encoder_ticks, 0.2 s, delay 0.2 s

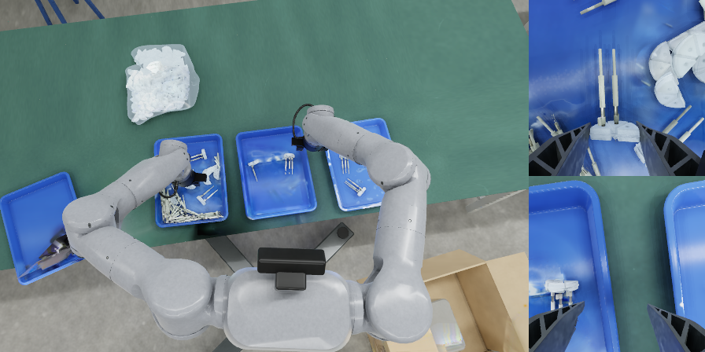R joints -2 -78 -44 -58 161 34 -36, 516 -99 75, 11 -1 -99, 3 -100 2, 52. L joints 25 -32 11 -83 -123 47 35, 376 316 34, 1 0 -100, -1 -100 0, 39. Camera -2 44 1268, 33 1 -94, 4 -100 0
2021,1163,1547,1387,3883,2436,1644,52,2338,1690,2170,1102,648,2585,2448,39

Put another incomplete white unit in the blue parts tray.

1977,1110,1596,1423,3890,2411,1601,53,2347,1673,2173,1124,659,2582,2435,52
